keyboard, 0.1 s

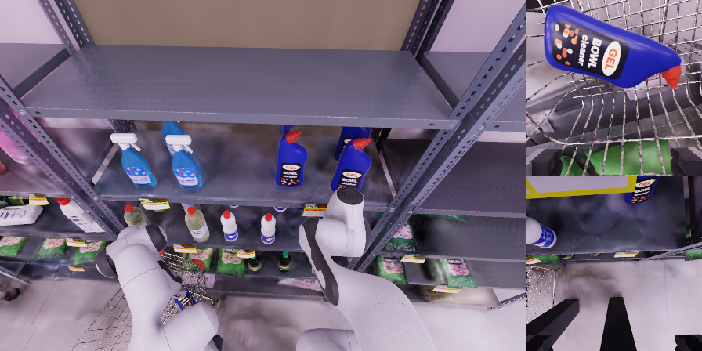R 228 831 405, 0 100 4, 100 0 -8, 78. L -470 1418 434, 32 86 39, -88 11 46, 73. Camera 1149, 0 76 65, 100 0 0

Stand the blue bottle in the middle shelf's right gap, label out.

L> a1 f3 s1
